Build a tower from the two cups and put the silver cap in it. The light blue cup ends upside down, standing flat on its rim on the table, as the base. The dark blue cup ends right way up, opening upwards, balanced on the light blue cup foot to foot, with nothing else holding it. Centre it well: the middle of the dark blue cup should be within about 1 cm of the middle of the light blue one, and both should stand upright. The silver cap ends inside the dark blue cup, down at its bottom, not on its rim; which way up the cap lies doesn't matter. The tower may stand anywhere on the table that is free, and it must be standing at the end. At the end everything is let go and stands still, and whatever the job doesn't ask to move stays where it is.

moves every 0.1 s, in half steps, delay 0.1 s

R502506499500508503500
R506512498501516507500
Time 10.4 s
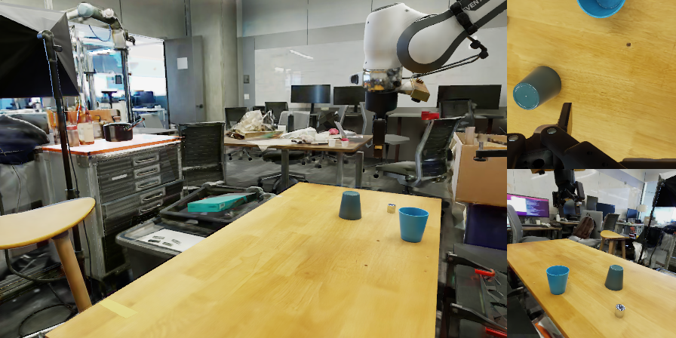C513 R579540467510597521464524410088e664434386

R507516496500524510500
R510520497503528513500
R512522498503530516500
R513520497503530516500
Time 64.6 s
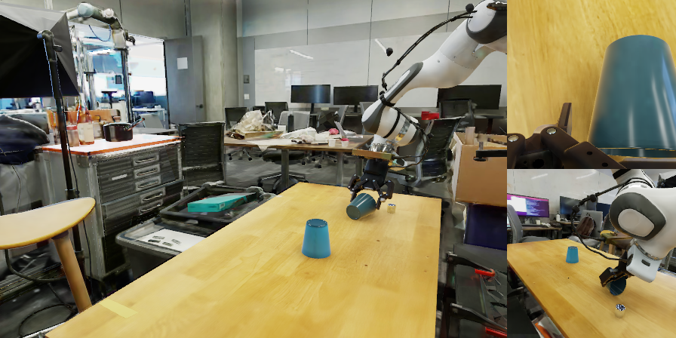C513 R588596516459581459429500571088e650464457

R476500489483500511500
R476494486488498505500
R480492485490498503500
R482492484491498502500
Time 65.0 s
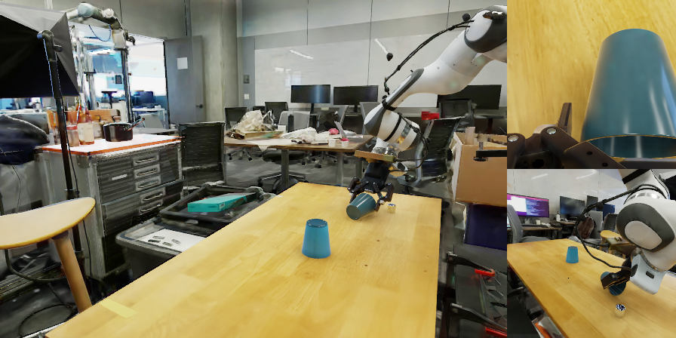C513 R587597516454576455430499571088e652468461

R486498486493500501500
R492502491494500499500
R496504495
hold
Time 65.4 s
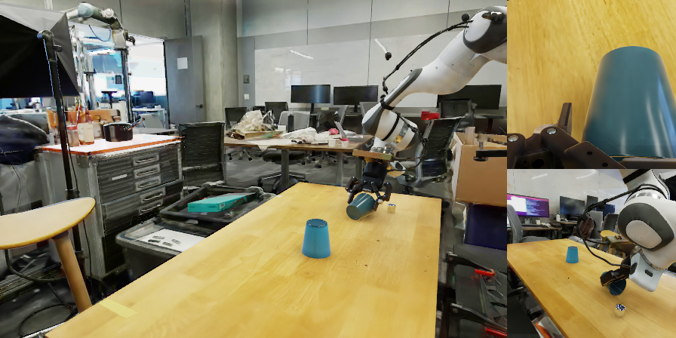C513 R585596514453575452428500570088e651469461

hold
hold
hold
hold
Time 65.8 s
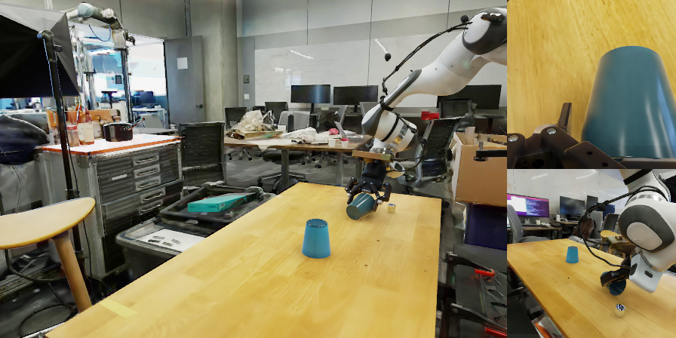C513 R584596515453574452429501571088e651469461

hold
hold
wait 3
R503500497500500500460
R503500497500500500460
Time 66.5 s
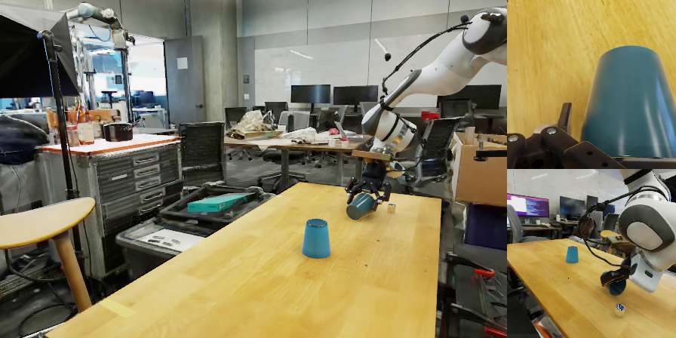C513 R584596515453574452429501571086e651469461

R503500497500500500460
R503500497500500500460
R503500497500500500460
R503500497500500500460
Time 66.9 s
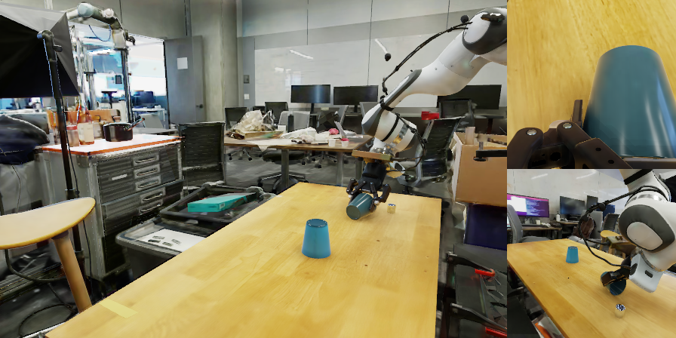C513 R584596515453574452429501571072e651469461

R503500497500500500460
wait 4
R499466493511498488490
R494432487522496477490
R478416467533490468490
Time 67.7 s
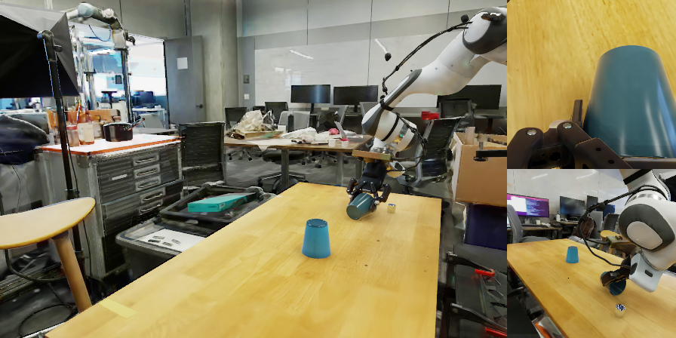C513 R585595514454575452429501570072e651468460

R457410447542486463490
R446424428543484464490
R446440418543482467490
R460460429535486474490
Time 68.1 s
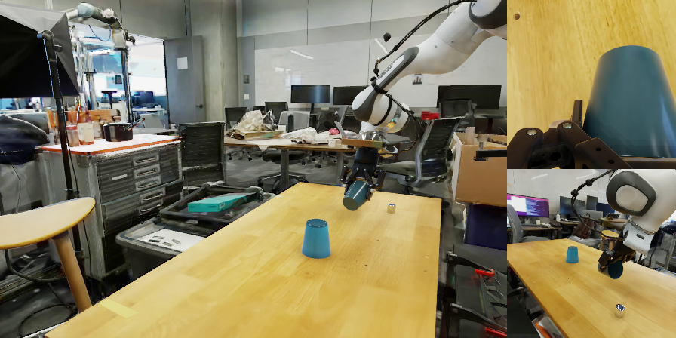C513 R577583507473589464423502564072e643454447

R465468435535486476490
R465470438536484478490
R465474448532486482490
R456468443534486482490
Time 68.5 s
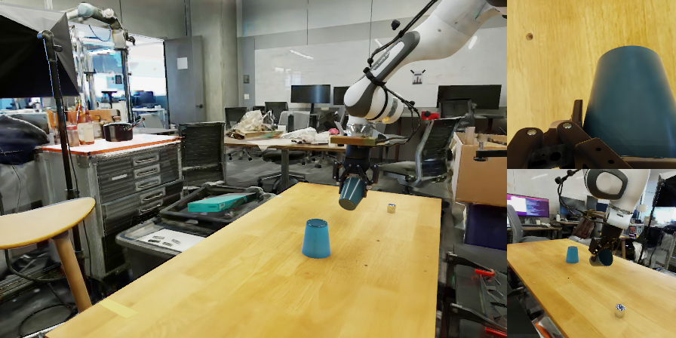C513 R572580498486596474419504558072e638447436

R452464441536484484490
R455466449533486486490
R450462442535484486490
R447460442538482487490
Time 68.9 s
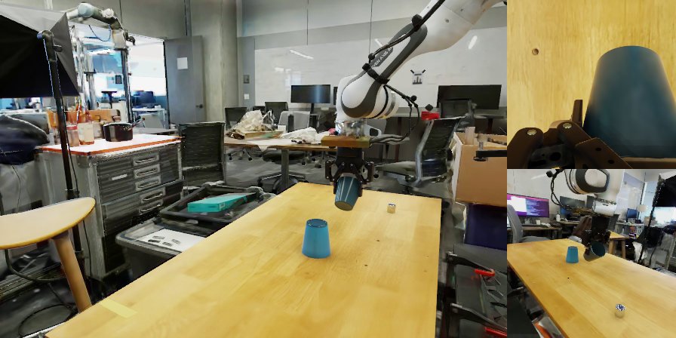C513 R565576488499599489414505551072e635442425

R450464448535484489490
R445462442535484492490
R442462439536482491490
R447466448533484493490
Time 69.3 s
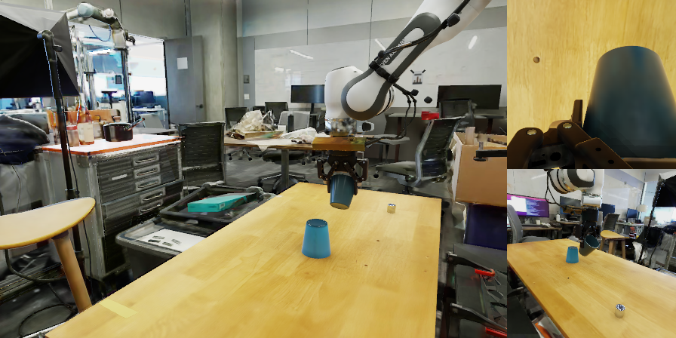C513 R560572481507600503411505545072e633440418

R442468442533482493490
R440470436535480492490
R447474445531482493490
R444478438532482492490
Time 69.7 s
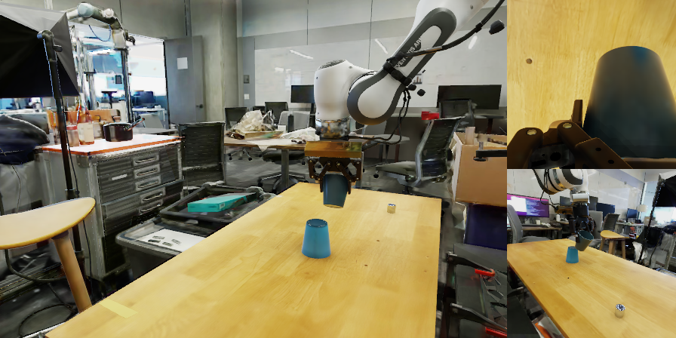C513 R551568471512597523407503536072e632439412

R444478438535482492490
R449482444531484493490
R447486445529484494490
R451490452526486497490
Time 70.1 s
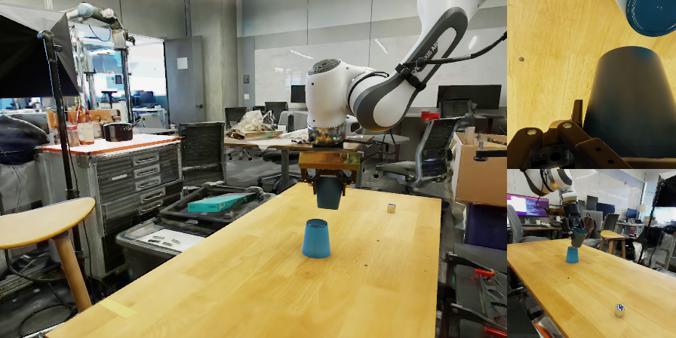C513 R546566463514591539404503529072e630439409

R451494460523488497490
R453498461519488498490
R457502470513490497490
R458506475513492497490
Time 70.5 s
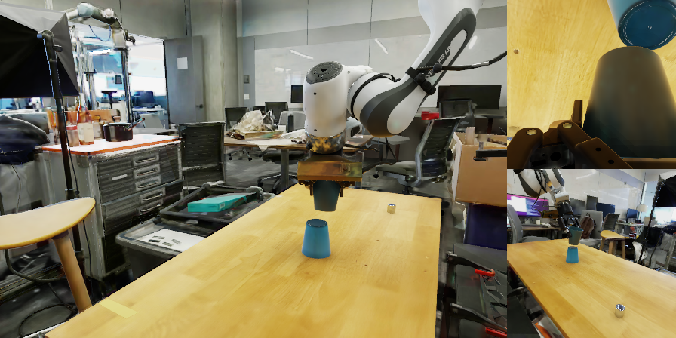C513 R543565458514586550403502525072e628439407

R461510480514494499490
R459514482514494499490
R459518479514494499490
R459518479514494499490
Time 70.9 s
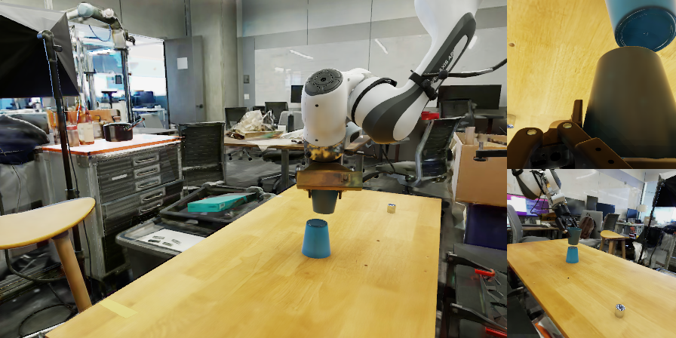C513 R542566457515580558403502523072e625440408

R459518479513496500490
R464514481507496499490
R466510484
R469506487
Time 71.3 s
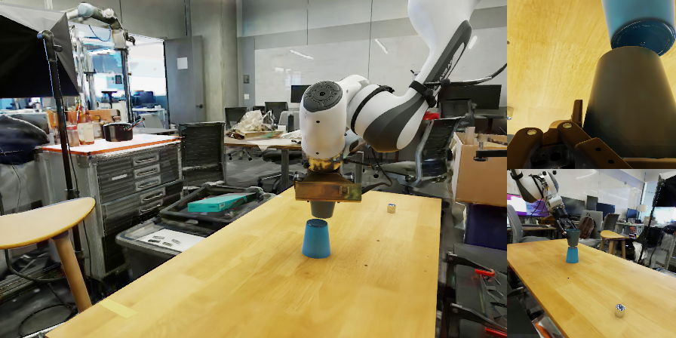C513 R541568455516576563402502522072e623441409

R470504488
R470502488
R474504488
R482504491
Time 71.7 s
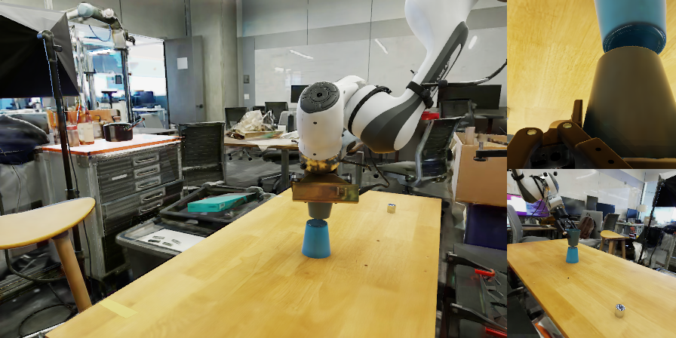C513 R538568454515576563402501521072e621442410

R491504495
hold
hold
hold
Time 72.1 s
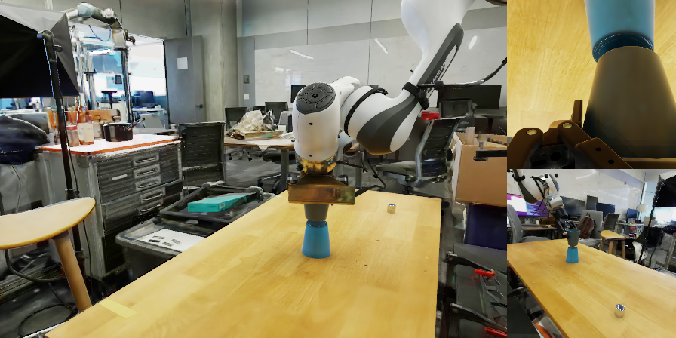C513 R536569454514577563402502521072e620443411

R504498502
R504498502
R504498502
R504498502
R504498502
R504498502
R504498502
R504504502
R505510503
R508516504
R510518502
R507522502
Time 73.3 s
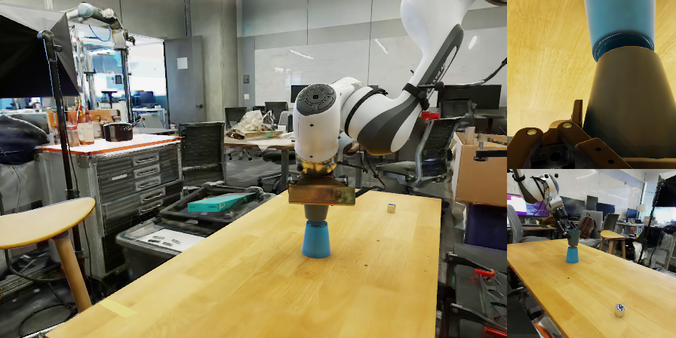C513 R537569454514576563402501520072e620443411

R504526502
R503522500
R502520499
R500516500
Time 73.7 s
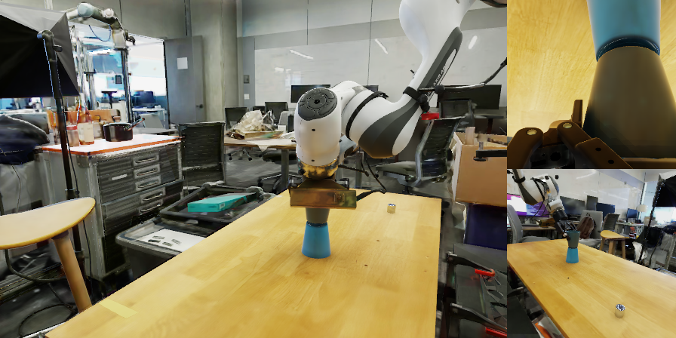C513 R538571454515576563402502521072e619444411

R500512500
R500510500
R500510500
R499510498
R499508498
R496506498
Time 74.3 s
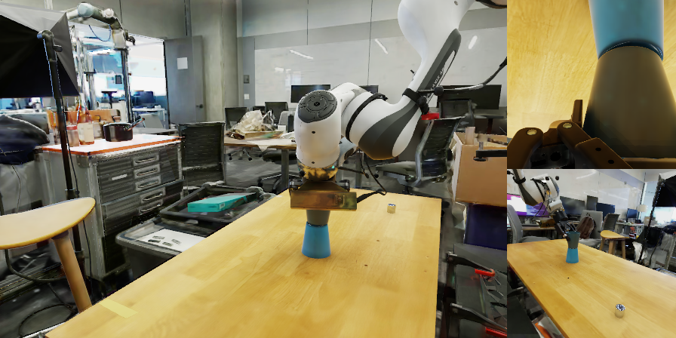C513 R538572454515576563402502521072e619444412

R496506498
R496506498
R497506497
R497506497
R497506497
R497506497
R497506497
R499506496
R499506496
R499506496498500501516
R499506496498500501516
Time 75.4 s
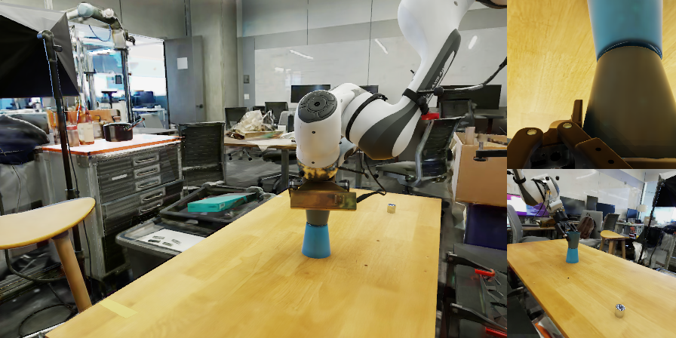C513 R538572455515576563402502521072e619444412

R499506496498500501516
R502502499500500500510
R503496500
R501492502
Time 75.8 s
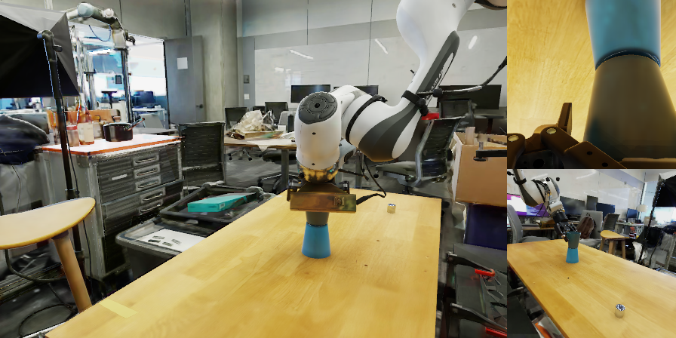C513 R537573454514577562402501520088e618444412

R501492502
R501492502
R501492502
R501492502
R501492502
R503492500
R498468481
R493444459
R496416444
R499396436497500497500
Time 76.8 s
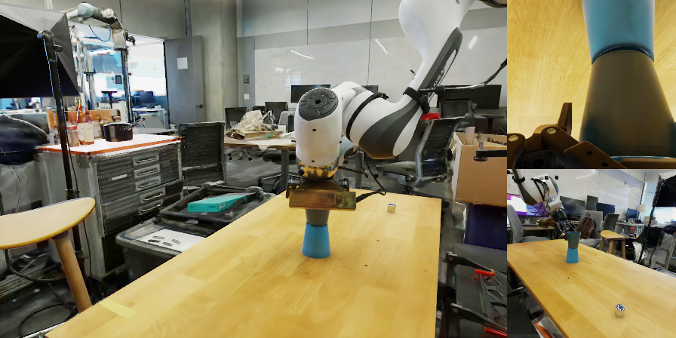C513 R536570452513577563402500520088e620443410

R516380463493500498500
R532374492490500498500
R557384531486498499500
R578398557483498498500
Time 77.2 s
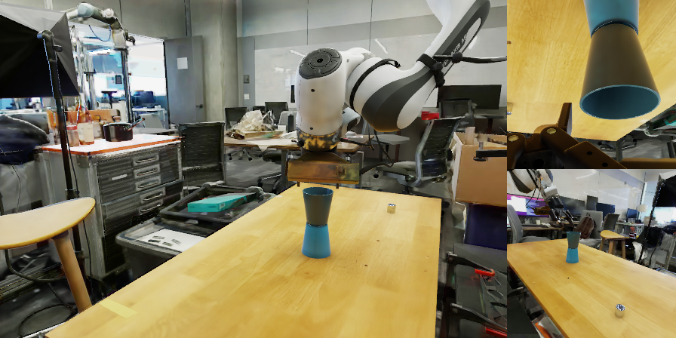C513 R536553446513578561402499521088e629438401

R588434573482498500500
R588462575480496501500
R581486568480496504500
R578500563480494504500
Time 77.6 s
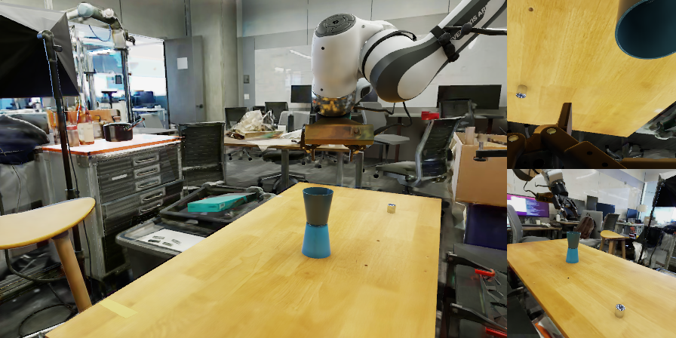C513 R547542457514582555403501523088e641435391

R574504561480494504500
R572506563480494504500
R551504543484496503500
R550504545483496504500
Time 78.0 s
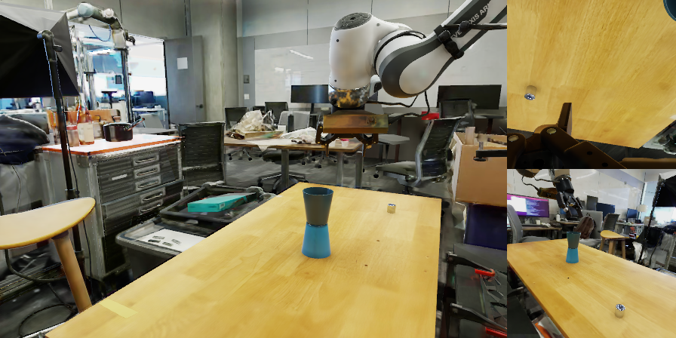C513 R558541467512587548403501523088e647434388

R552504548483494504500
R561506559481494505500
R548504549485496504500
R549504550485496504500
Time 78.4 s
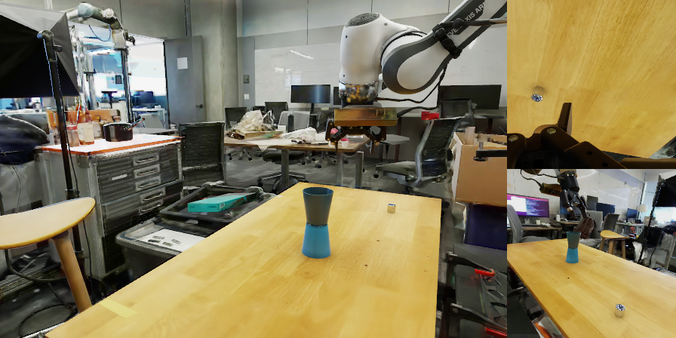C513 R567541476511590541403502523088e650434388

R549506550484494506500
R558506558481494505500
R546506547485496504500
R549504550485496504500
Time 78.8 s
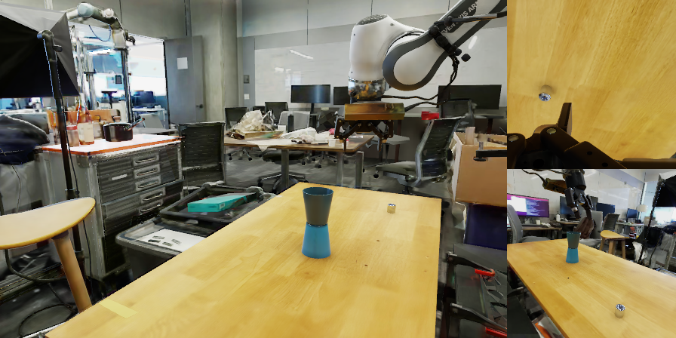C513 R574541482510593535403502522088e652434389

R549504553484496506500
R556504562482496507500
R542502554487496506500
R543502558487496506500
